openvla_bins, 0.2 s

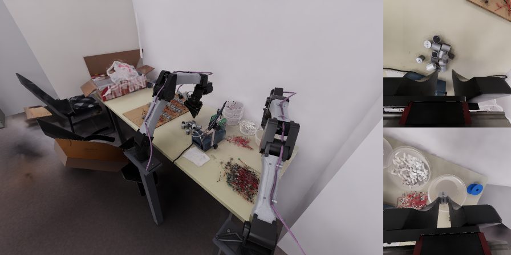R 427 5 909, 28 34 90, 91 22 -36, 23. L 20 -84 1054, -31 68 67, 43 -52 73, 38. Camera 647, 0 -81 -59

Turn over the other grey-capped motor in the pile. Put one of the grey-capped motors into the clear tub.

128 129 128 128 127 128 0 128 128 128 128 128 128 110
